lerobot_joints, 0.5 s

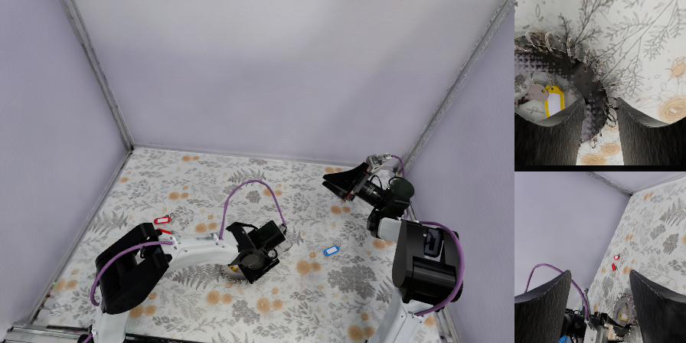R joints -11 116 63 65 -66 76, 465 -219 229, 56 82 9, 40 -17 -90, 66. L joints -54 114 76 -32 -2 -4, 243 -17 23, 24 -24 -94, -76 -65 -3, 34. Camera -87 -32 847, 67 4 -74, 9 -100 3
{"right_j1.pos": -10.5, "right_j2.pos": 115.6, "right_j3.pos": 63.0, "right_j4.pos": 65.1, "right_j5.pos": -65.6, "right_j6.pos": 76.2, "right_grip.pos": 74, "left_j1.pos": -53.6, "left_j2.pos": 113.7, "left_j3.pos": 75.8, "left_j4.pos": -32.3, "left_j5.pos": -2.0, "left_j6.pos": -3.9, "left_grip.pos": 38}

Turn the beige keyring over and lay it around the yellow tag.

{"right_j1.pos": -10.5, "right_j2.pos": 115.6, "right_j3.pos": 63.0, "right_j4.pos": 65.1, "right_j5.pos": -65.6, "right_j6.pos": 76.2, "right_grip.pos": 74, "left_j1.pos": -53.7, "left_j2.pos": 114.0, "left_j3.pos": 75.3, "left_j4.pos": -33.3, "left_j5.pos": -2.5, "left_j6.pos": -5.3, "left_grip.pos": 0}
